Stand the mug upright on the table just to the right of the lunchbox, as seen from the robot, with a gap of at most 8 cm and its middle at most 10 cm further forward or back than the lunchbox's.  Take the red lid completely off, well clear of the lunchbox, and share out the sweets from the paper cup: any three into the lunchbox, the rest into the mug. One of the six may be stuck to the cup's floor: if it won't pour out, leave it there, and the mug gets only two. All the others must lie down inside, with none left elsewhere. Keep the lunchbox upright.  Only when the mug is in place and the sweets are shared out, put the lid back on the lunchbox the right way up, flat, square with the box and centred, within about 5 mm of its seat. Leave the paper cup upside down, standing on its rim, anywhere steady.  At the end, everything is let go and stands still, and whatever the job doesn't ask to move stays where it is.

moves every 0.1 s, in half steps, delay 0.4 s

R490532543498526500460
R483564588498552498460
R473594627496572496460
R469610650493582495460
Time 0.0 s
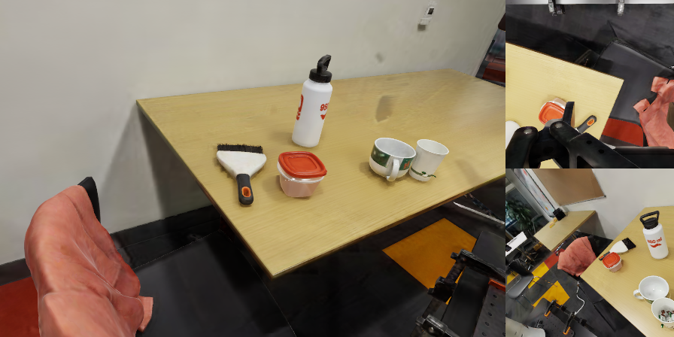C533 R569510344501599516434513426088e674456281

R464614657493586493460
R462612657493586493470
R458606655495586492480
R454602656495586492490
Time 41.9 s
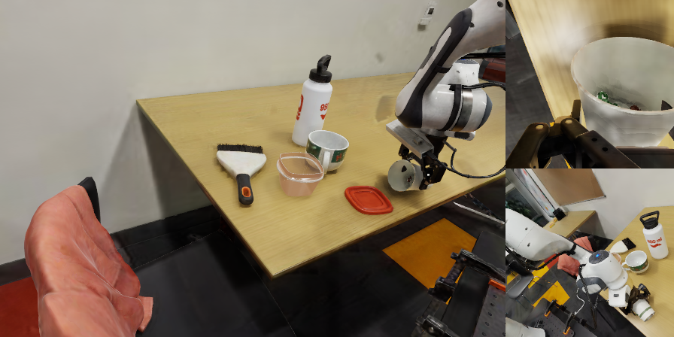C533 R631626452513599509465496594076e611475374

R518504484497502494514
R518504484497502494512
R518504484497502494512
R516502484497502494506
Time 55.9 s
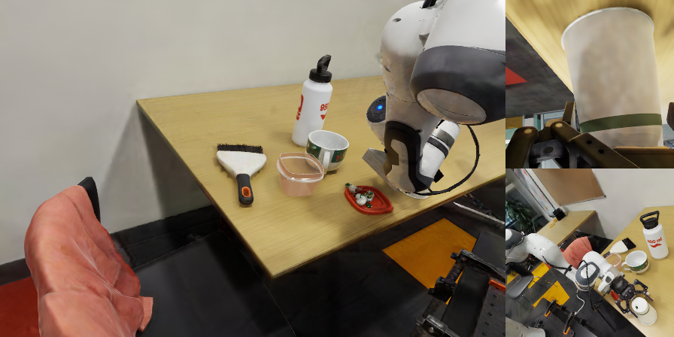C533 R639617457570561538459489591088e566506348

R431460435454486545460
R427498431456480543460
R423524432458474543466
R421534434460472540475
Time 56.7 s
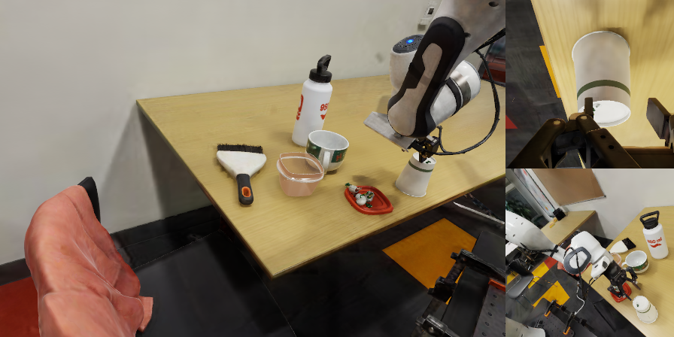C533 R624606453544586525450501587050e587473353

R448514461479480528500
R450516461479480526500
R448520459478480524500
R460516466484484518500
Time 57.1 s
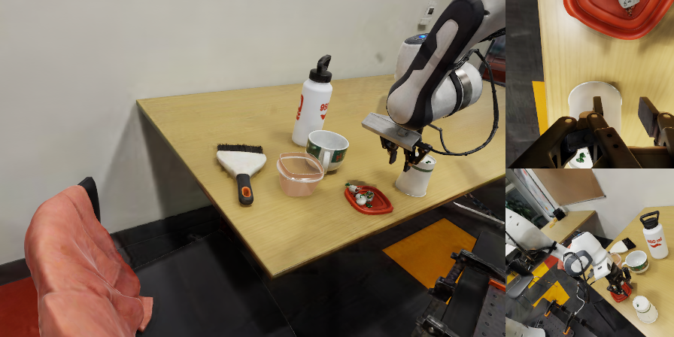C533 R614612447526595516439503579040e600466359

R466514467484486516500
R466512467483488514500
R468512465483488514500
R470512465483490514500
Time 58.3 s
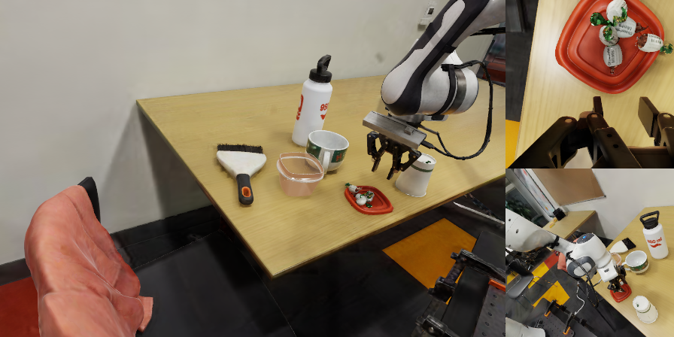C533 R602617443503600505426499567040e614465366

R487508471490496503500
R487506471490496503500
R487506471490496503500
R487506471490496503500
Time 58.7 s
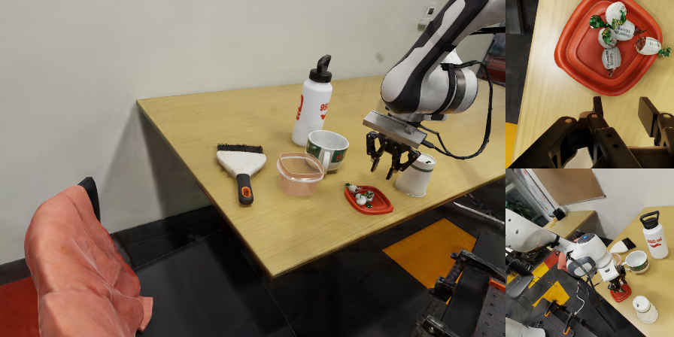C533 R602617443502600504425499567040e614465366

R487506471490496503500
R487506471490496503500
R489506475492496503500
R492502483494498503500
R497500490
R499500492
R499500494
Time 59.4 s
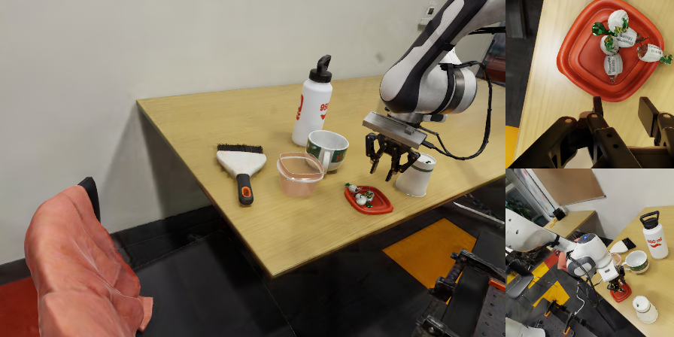C533 R601617441501600502425500566040e614465366

R500500496
R500500496
R500500496
R500500496
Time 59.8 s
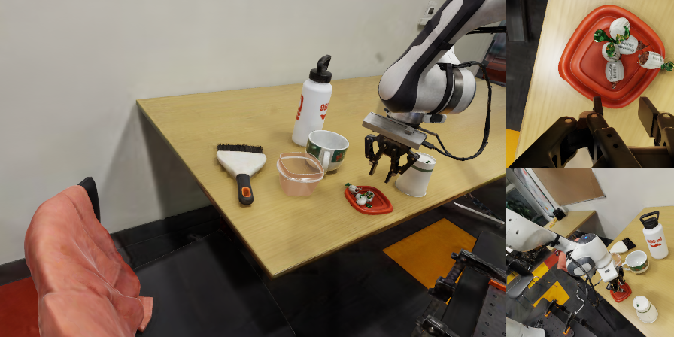C533 R600618440500600500424500565040e614465366

R500500496
R500498496
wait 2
R487516489500496500500
R478530480500492500500
R476536478500490500500
R484542484502492500500
R493544493504494498500
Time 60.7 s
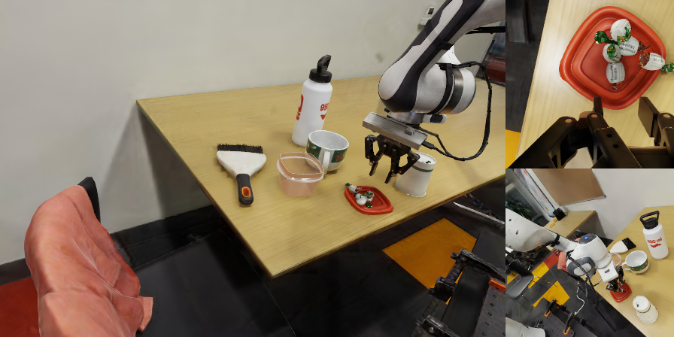C533 R600618440500600500424500565040e614465366

R500544500
R503542506
R501540508
R499532512
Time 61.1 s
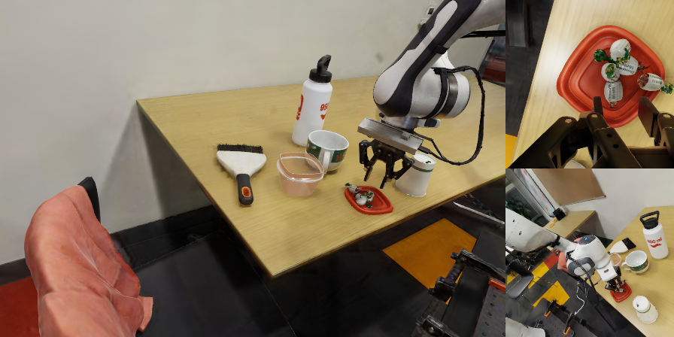C533 R596621436500600498421501562040e613466367

R499530512
R499528512
R501530510
R501532510
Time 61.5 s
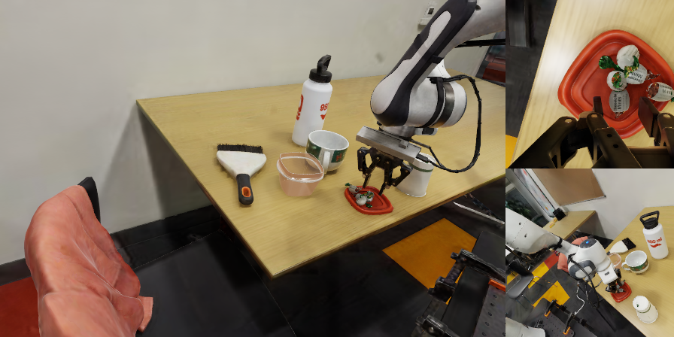C533 R597625435500600498421502561040e612469369

R501528512
R501522512
R501518514
R501514514
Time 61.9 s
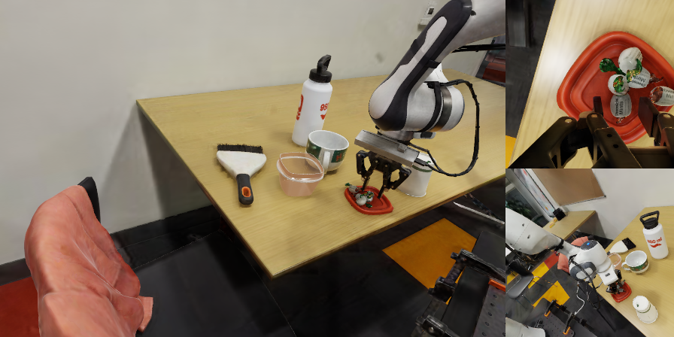C533 R597627434501600498421502561040e611470370

R501514514
R501514514
R501514514
R501514512
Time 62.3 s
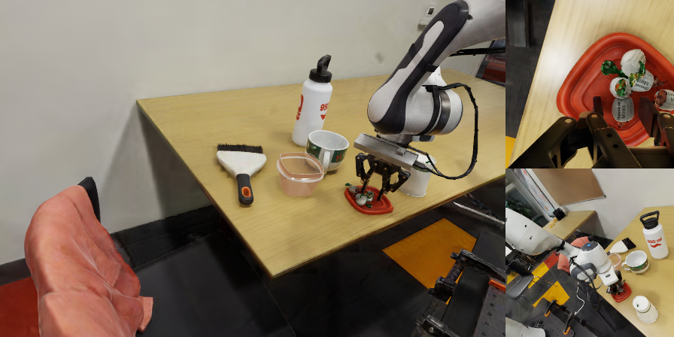C533 R597629434501600498421502561040e611471371

R501514512
R501514510
R501510508
R501510508
R501508508
R501508508
R501508508
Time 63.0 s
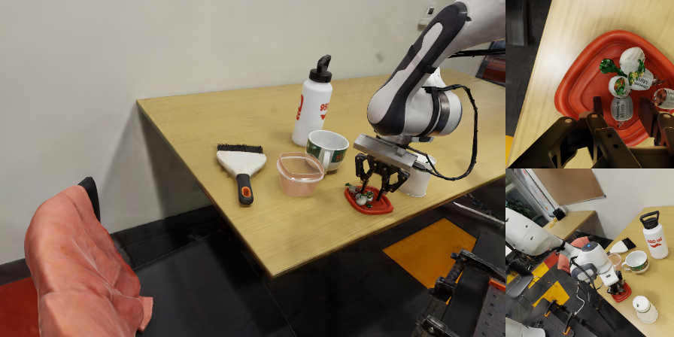C533 R597629435501600499421501561040e611472371

R501508508
R501508508
R501508506
R500506504
R500504502
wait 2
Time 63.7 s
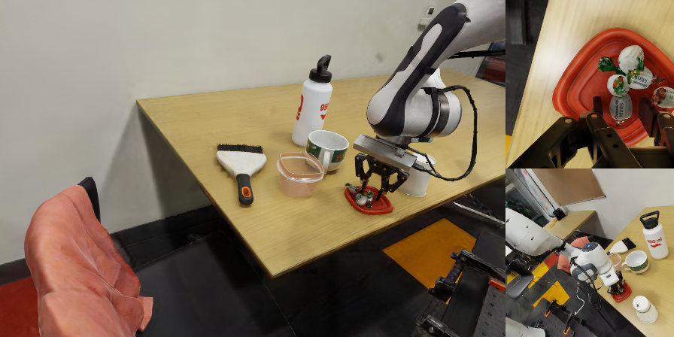C533 R597630436501600500421501561040e611472371

hold
hold
R500498500500500500460
R500498500500500500460
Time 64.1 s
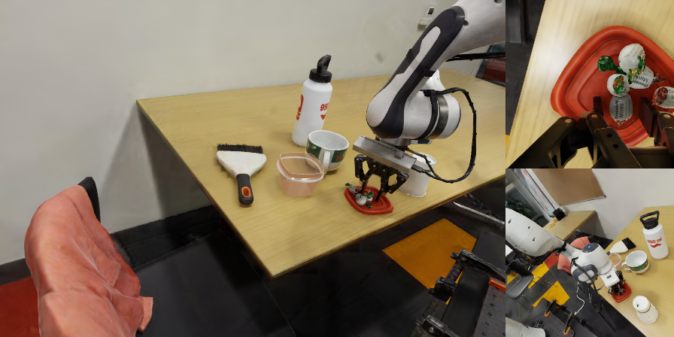C533 R597631436501600500421500561040e610473372

R500498500500500500463
R500498498500500500473
R500498498500500500483
R500498498500500500483
R500462498500500500483
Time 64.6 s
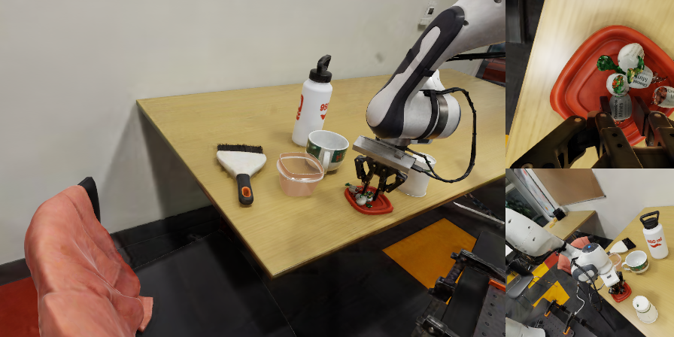C533 R597631436501600500421500561023e610473372

R500424498
R498382498
R497350488
R466352481496490498490
R435368477496480496490
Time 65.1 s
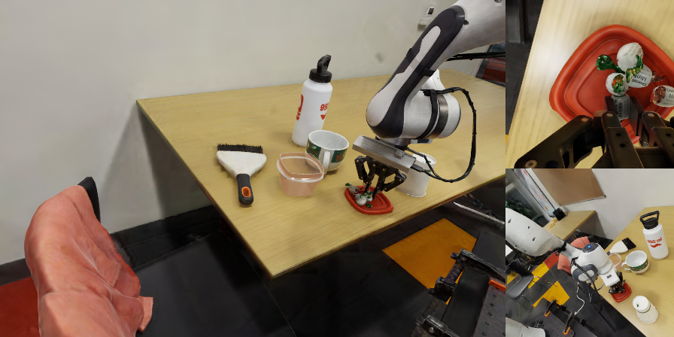C533 R596630437500600501421500561018e611472371

R403414476495472494490
R385454480495470492490
R374484489495474492490
R369500499497480492490
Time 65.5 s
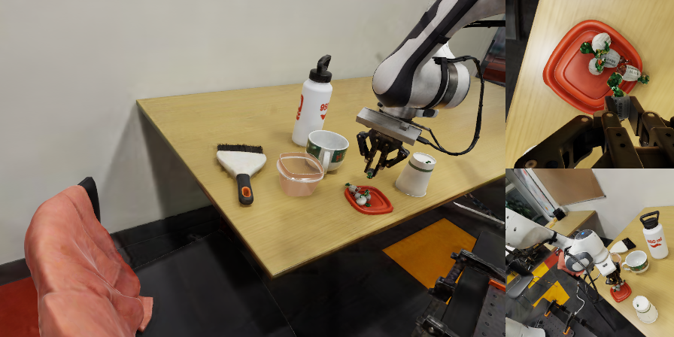C533 R592612440498600502419497558018e613463364

R366508508497490492490
R367512514497496490490
R383532516497502490490
R399550516499504490490
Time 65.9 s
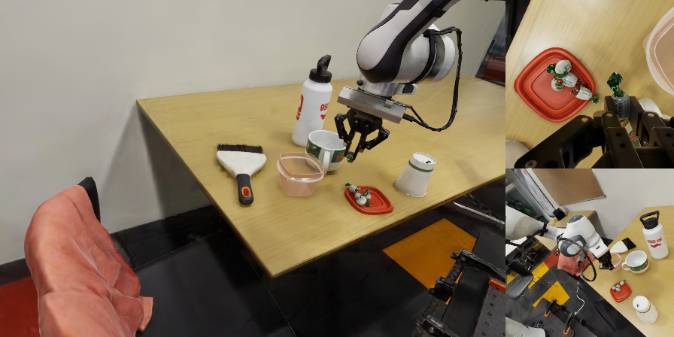C533 R573603438496600501411496545018e610460358

R441576514499504490490
R473592513499504490490
R495600511499504490490
R501600512501504492490
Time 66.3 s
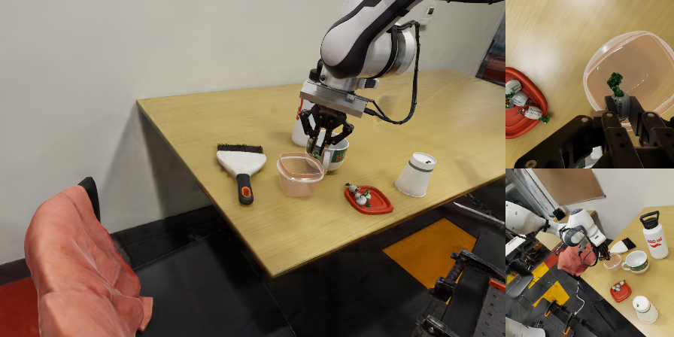C533 R552604438496600500409496540018e602465359

R499570512501504494490
R497540512502504496490
R495514511502504498490
R495500509502506498490
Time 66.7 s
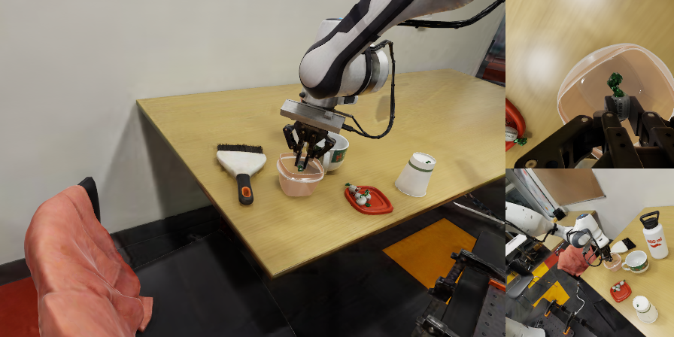C533 R546616438498600499408499540018e596474364

R497498506502506498514
R498500504502504498513
R500500502502504498513
R502502500502504496505
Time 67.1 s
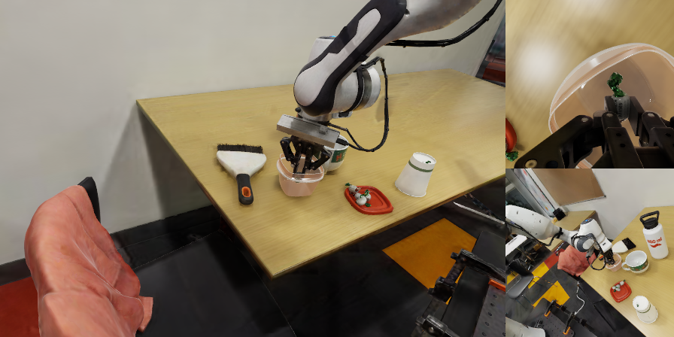C533 R546623439499600499408500540018e594480366

hold
hold
hold
hold
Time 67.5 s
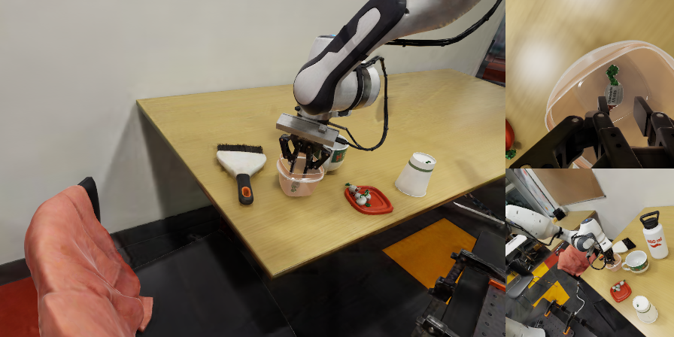C533 R546623440499600499408499540031e594480367

hold
hold
hold
hold
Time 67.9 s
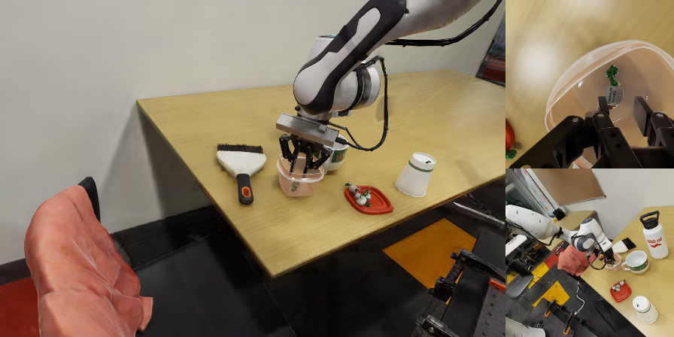C533 R546623440499600499409499541031e594480367

hold
hold
hold
hold
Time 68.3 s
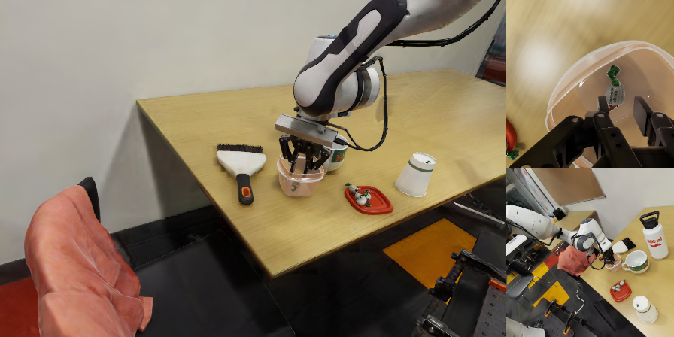C533 R546623440500600500409500542031e593480366

hold
R502456502
R502412502
R528388495498516500510
R555376486498532500510
R598408474498556500508
R631446460496574500500
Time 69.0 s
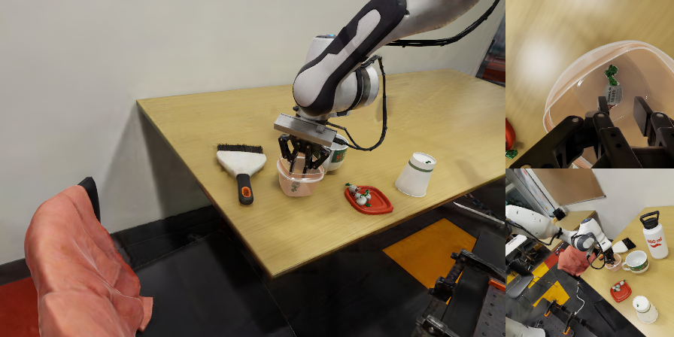C533 R546622440500600501409500542031e594479366

R648476451494586503500
R650490450496592504500
R646494453500594504500
R642492455501594506500
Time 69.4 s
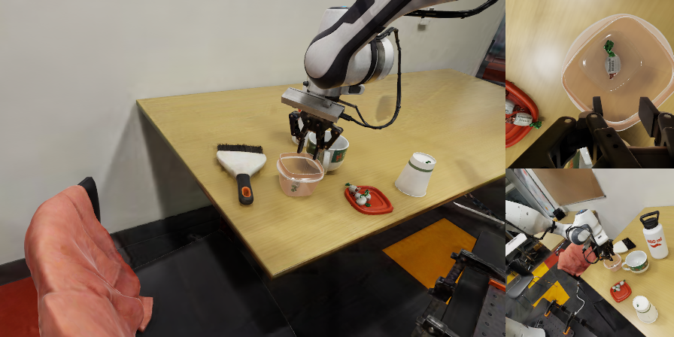C533 R553608443501600502418500557041e598471362

R634508456503576506500
R626522457503560506500
R618546460501536506500
R615562464501520506500
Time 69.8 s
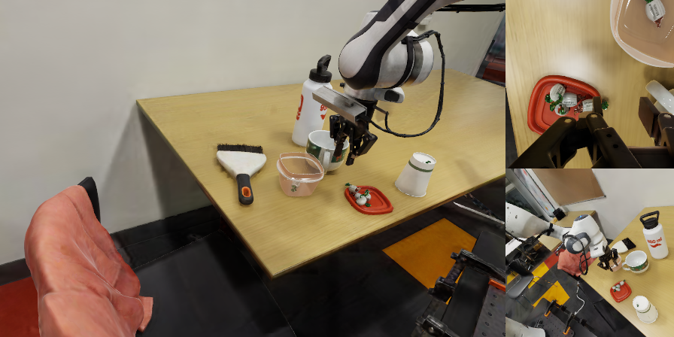C533 R576608440503600499452502588041e603464359

R578546474501510506500
R540530482503504506500
R509512489503500506500
R493502491503498508500
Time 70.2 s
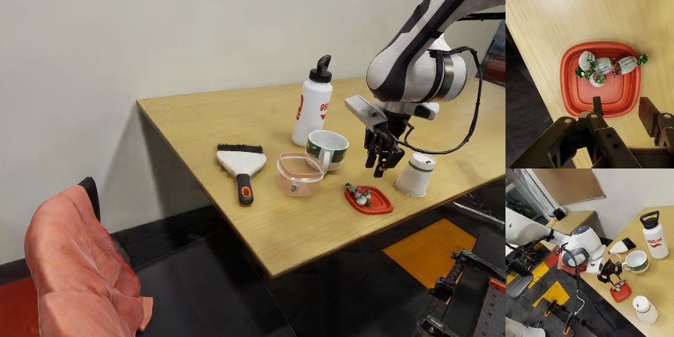C533 R595613436503600499480501598041e607463359

R491498491503498508500
R495498492503498506500
R499498492503498506500
R501498492501498506500
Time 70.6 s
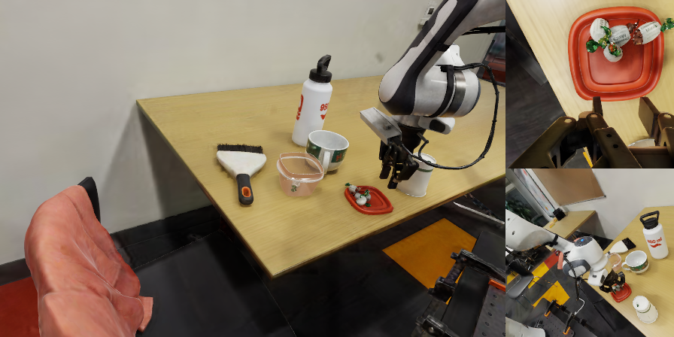C533 R604618435503600499483502599041e609464362

R501498492501498506500
R501498492501498506500
R501498492501498506500
R501498492501498506500
R501498492501498506500
R499498492
R499494494
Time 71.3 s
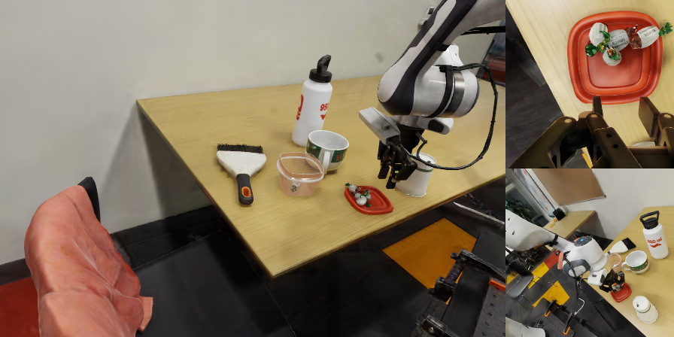C533 R603618435503600499483501599041e609464362

R498494496
R496492496
R496492496
R498492496
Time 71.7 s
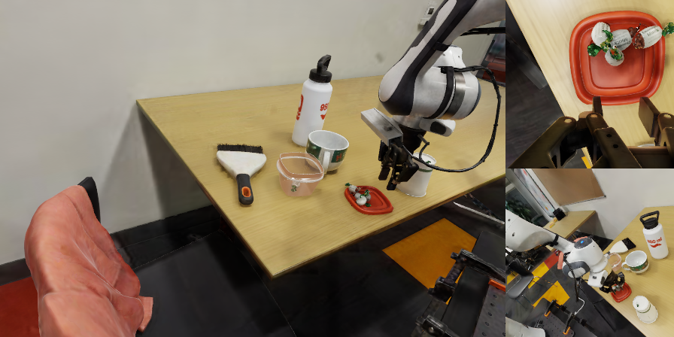C533 R603619434501600499483501599041e610464363

R498492496
R498492496
R498492496
R498492496
R498492496
R500494496
R500496498
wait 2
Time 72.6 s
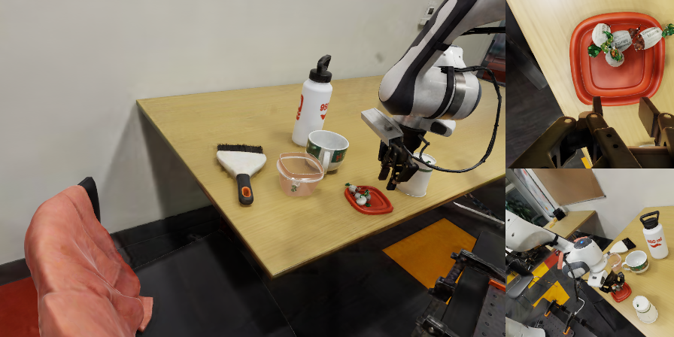C533 R603618434500600499483501598041e610464363

hold
hold
R482518498500490500506
R463532496500482500506
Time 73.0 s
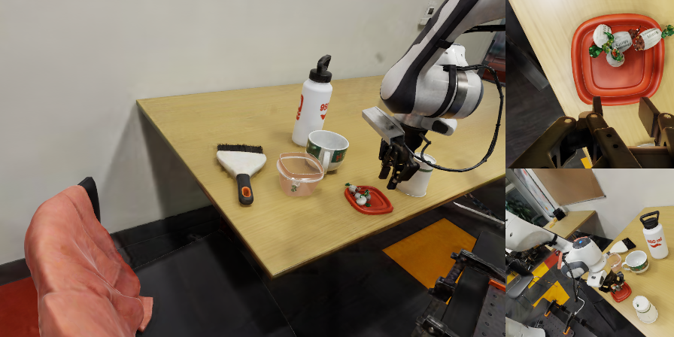C533 R603617434500600499483500598041e610463362

R466532498500484498500
R472540499502488498500
R478544504502488496500
R487548509500492496500
R491550511
R495550515
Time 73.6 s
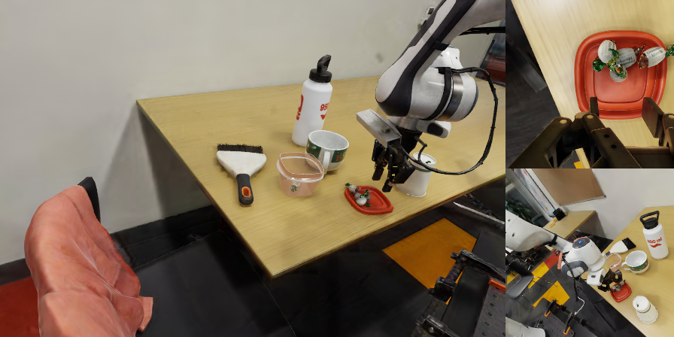C533 R598619432499600500476500597047e610464363

R498548516
R498544516
R498538516
R493532513
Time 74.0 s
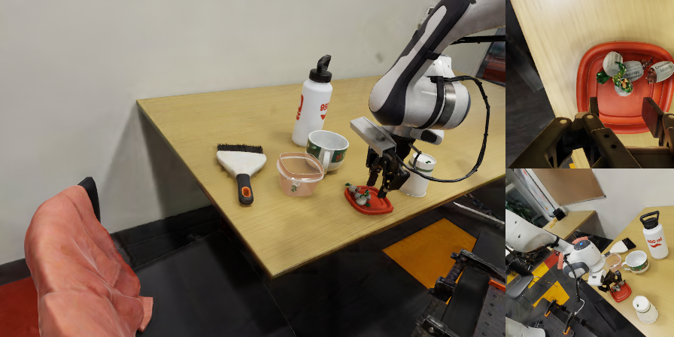C533 R596623431500600499472500596047e608466364

R487526507
R483524506
R484520506
R489518507
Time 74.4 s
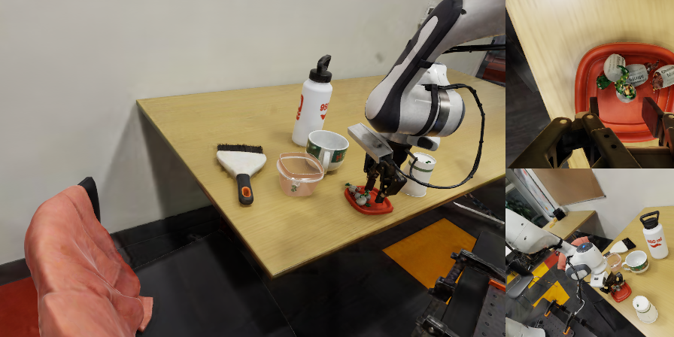C533 R596627431500600499472501596047e607469367

R493518509
R495518511
R497518510
R497516510
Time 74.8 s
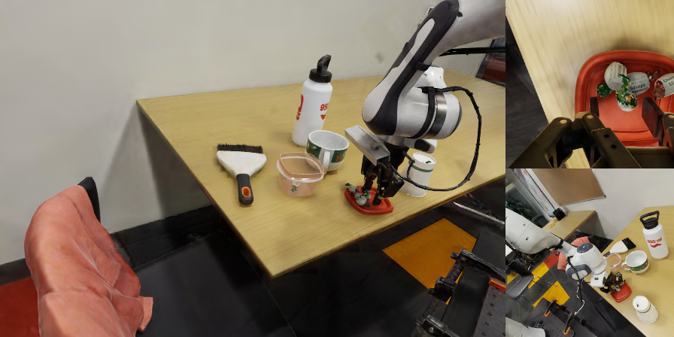C533 R595628430499600499472501596047e606470367

R497516510
R497516510
R497516510
R497516510
R497516508
R497512506
R498508504
R498502504
R500500502
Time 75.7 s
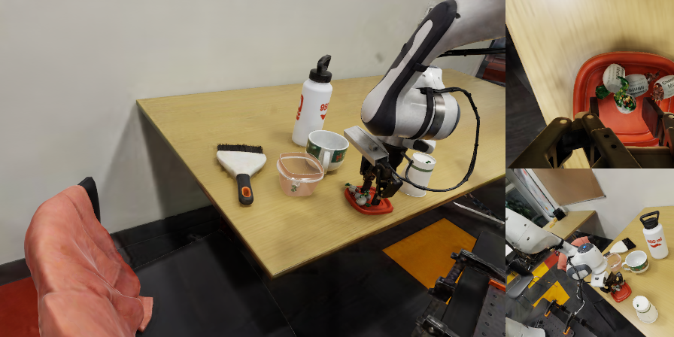C533 R594629431500600499472501596047e606471368

hold
hold
hold
R500498500502502500460
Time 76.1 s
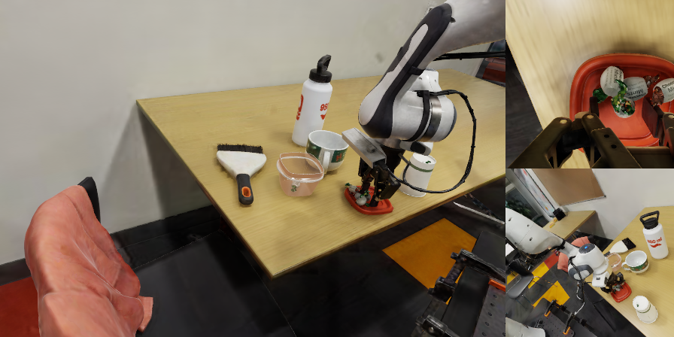C533 R594631431500600499471501596047e605472368

R502498500502502500460
R502498500502502500460
R502500498500500498467
R502500496500500498476
R502500496500500498483
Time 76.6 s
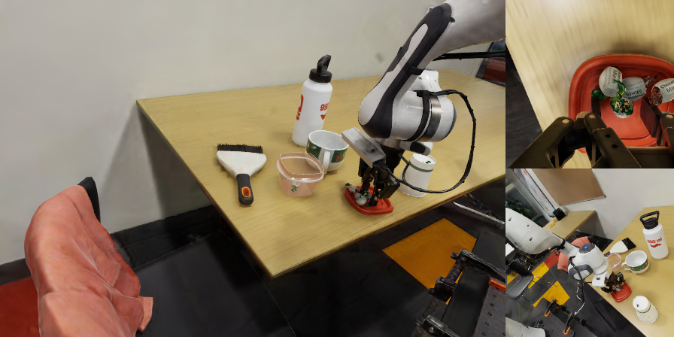C533 R594631432500600500472500596039e605472368

R504466498500500498483
R504432498500500498483
R502390496
R497356488
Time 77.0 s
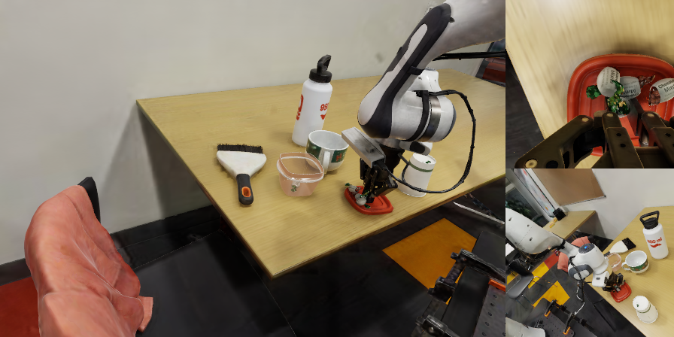C533 R593631432500600500472500596017e605472368

R468352483494498501490
R442360480494496501490
R410404483494494499490
R390444489494492497490
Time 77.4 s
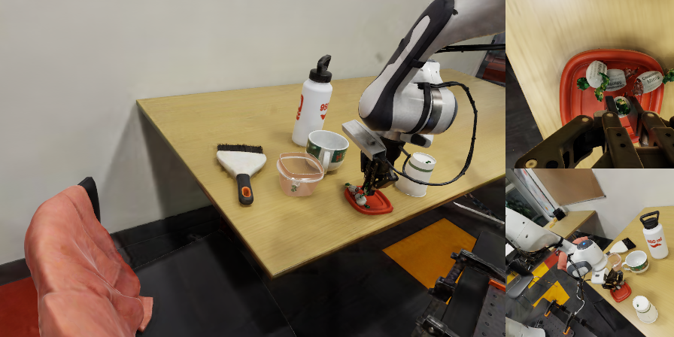C533 R593624435500600502471498596017e605469365

R379476500496492496490
R377494513495494494490
R375504521495496492490
R374510527495498492490
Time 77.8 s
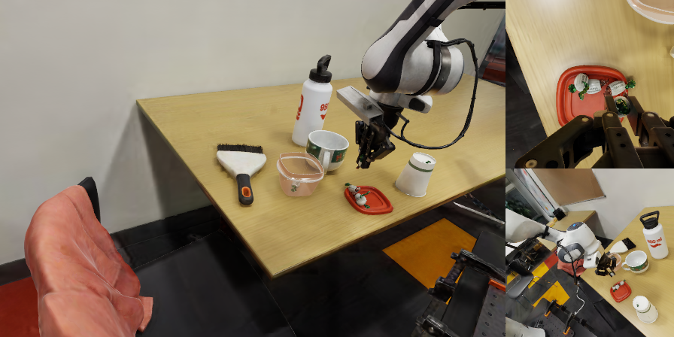C533 R582606436498600502469497595017e606460355

R390530527497500492490
R408550528497500492490
R448574519497502492490
R478590516495502492490
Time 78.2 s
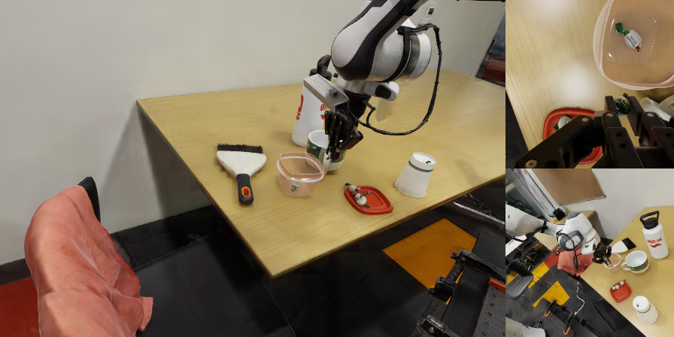C533 R561603436497600501465498594017e600462354

R497596512495502494490
R501594512
R501564512
R499536512
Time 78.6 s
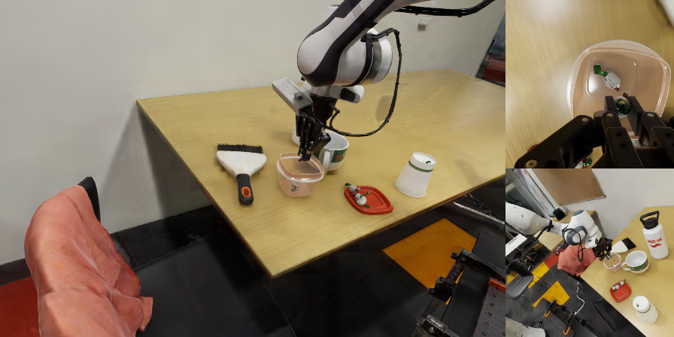C533 R546609438498600501464498593017e592471357

R497510510
R495496509
R495494507
R498494504
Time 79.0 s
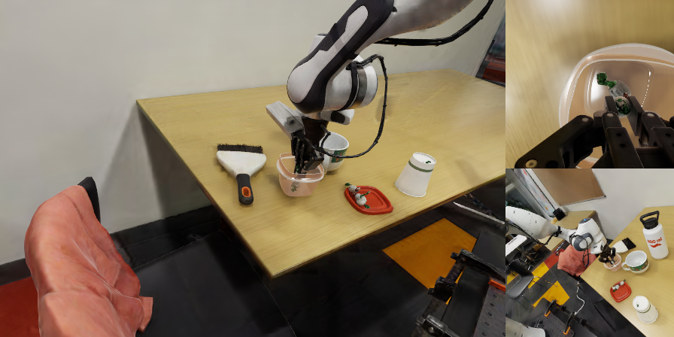C533 R547623439501600500465500593017e588479361

hold
hold
hold
R500498500498502500514
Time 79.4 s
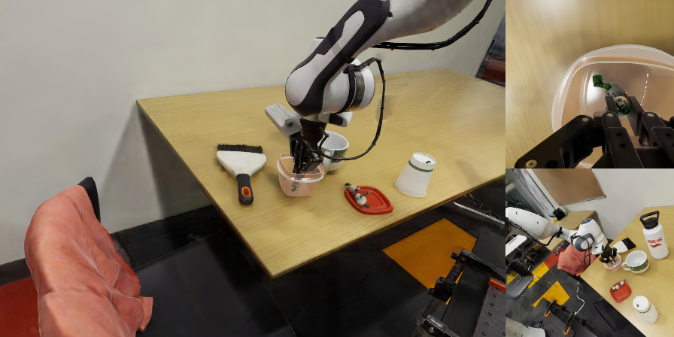C533 R546623440501600501465500594017e587481362

R500498500498502500514
R500498500498502500514
R500498498498502500506
hold
hold
